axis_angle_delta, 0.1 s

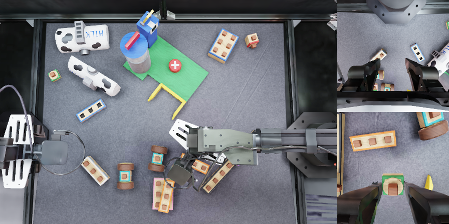R 9 -87 100, 0 0 -100, 53 85 0, 30. L -11 306 200, 0 -3 -100, 100 0 0, 53. Camera 2 -9 844, 12 0 -99, 0 -100 0

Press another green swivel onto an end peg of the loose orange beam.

right position: -5.1 2.3 -1.8; rotation: 0.00 0.00 1.00 6.7; gripper: 0.0
left position: 0.1 0.0 -0.3; rotation: 0.92 -0.37 0.13 1.2; gripper: 5.4
